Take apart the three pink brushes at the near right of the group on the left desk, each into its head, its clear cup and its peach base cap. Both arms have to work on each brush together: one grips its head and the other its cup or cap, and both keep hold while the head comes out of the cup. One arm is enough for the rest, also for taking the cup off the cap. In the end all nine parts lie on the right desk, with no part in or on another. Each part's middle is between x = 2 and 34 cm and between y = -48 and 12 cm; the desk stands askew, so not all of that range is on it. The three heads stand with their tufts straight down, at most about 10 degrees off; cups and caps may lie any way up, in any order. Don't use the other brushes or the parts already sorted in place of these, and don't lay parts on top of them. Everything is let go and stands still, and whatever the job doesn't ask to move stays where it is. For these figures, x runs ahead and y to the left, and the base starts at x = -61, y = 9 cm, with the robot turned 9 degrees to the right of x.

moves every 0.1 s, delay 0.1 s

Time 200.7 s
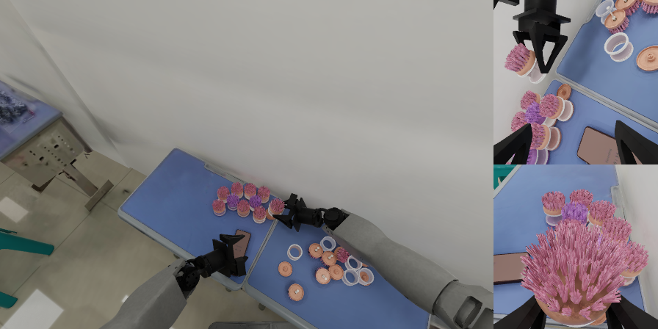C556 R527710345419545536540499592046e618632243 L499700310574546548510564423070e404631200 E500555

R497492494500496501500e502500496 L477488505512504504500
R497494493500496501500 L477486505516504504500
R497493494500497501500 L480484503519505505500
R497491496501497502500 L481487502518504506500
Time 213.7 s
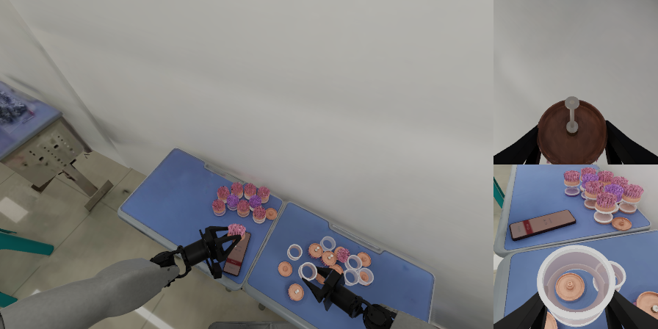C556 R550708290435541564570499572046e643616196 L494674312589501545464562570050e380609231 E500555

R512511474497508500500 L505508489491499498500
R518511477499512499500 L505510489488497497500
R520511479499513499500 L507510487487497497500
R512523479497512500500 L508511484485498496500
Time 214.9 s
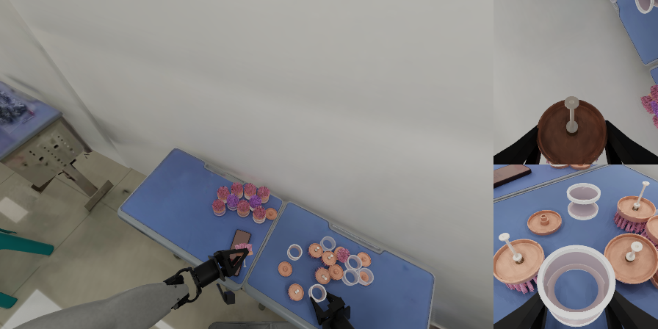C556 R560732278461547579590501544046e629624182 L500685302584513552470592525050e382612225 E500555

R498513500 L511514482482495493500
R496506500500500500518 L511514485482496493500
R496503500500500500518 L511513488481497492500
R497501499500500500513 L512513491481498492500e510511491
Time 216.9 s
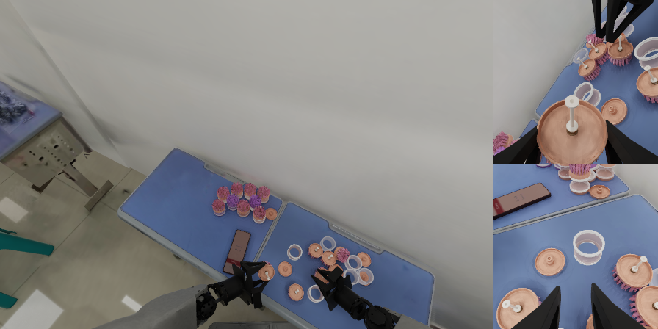C556 R557715293446554564577501564026e641618193 L517706292585532542517560422050e396626219 E500555

R495498530499494499500 L506505496492498498500
R492498528500494499500 L506506496492498497500e507506493
R491500530498492498500 L506509495490498497500
R489503534497490498500 L507511493488497496500
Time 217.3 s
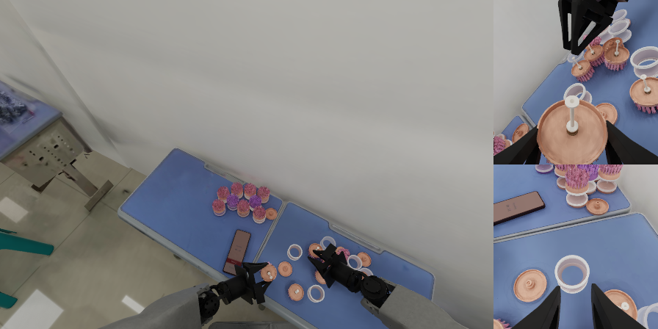C556 R555714306441557557570500572026e640621203 L519708292585534541521549415050e399628219 E500555

R493496531500494499500 L507508493492498497500
R494494535501494498500 L506510495492498497500
R493498533499491498500 L505514497490497497500
R491502535498490497500e485512532 L506516498488496497500
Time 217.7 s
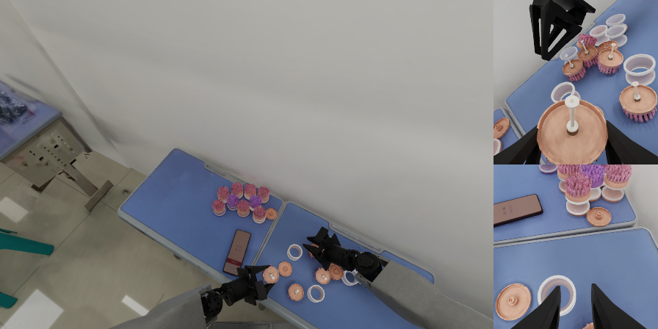C556 R552714317436560549561501579026e637624213 L521712290585535539526536411050e402630218 E500555

R492497530500494498500e487510522 L506511497492498498500
R490497532501495499500 L506513497492498497500
R490503533500493499500 L505518499490496496500
R492508538499492497500 L505523500488495496500
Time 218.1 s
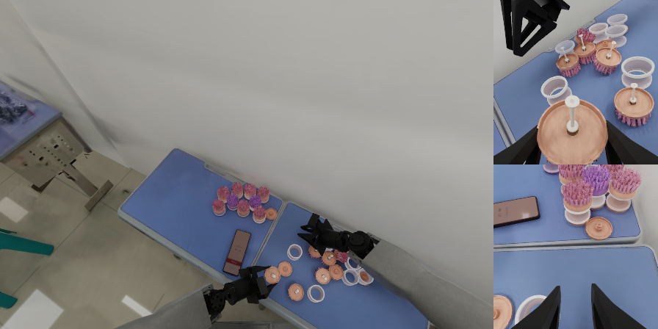C556 R549715328433563540552501585026e632627224 L523716291585536538532523408050e406633218 E500555

R485508539499492498500 L507523497489496496500
R482509538500494499500 L507523497490496496500
R482512531501495499500 L505522498491496497500
R487507517501497500500 L504514497494498499500
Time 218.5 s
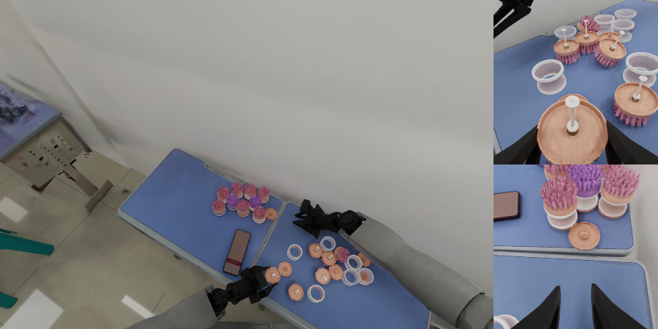C556 R545719342432566533544500590026e624630237 L524725292584537538538508408050e412636218 E500555

R488509509500498500500 L504512497497499499500
R490512506499498499500 L503514498497499499500
R491513508499498499500 L501517498497499499500
R487508508 L503513498
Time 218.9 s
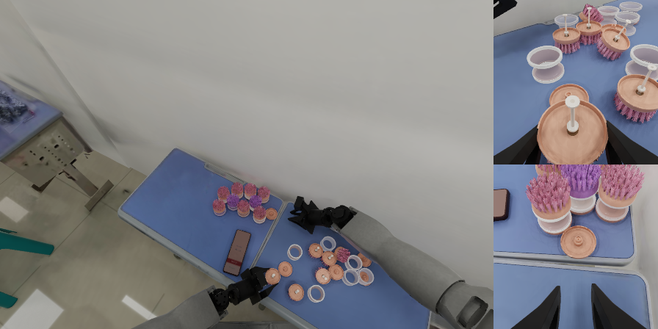C556 R542725345433567531542501591026e618632242 L524730291584538538540502409050e415638218 E500555

R491501508 L503507498499500499500
R492502504 L502506498
R493505501 L501507498
R493507500 L501508498
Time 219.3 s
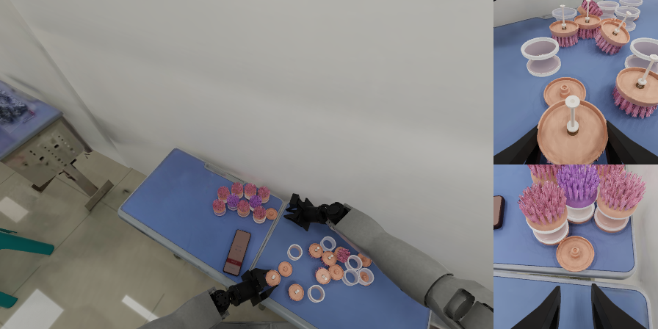C556 R539725348432566531541501591026e614633246 L525734291584538538541500409050e418639218 E500555

R491506500 L501508499
R490503502 L502505500500500500517
R491503503 L502503500500500500517
R495502501 L501502499500500500513
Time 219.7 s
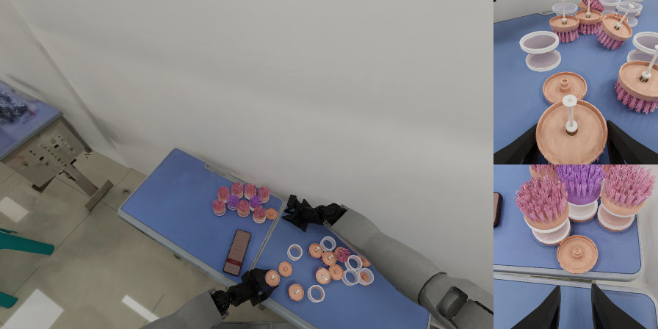C556 R537728348432567530541501591026e611634247 L525736291584538538541500409059e420640218 E500555

R496501499 L500502499
R498500499
R498501498
R498501498
hold
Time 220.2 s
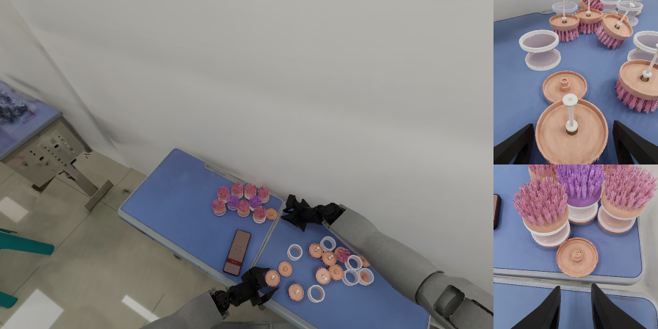C556 R537728348432567530541501591026e610634247 L525736291584538538541500409066e420640218 E500555

hold
hold
R497502502 L498498498
R494503503 L496496497
R488506507 L492488496
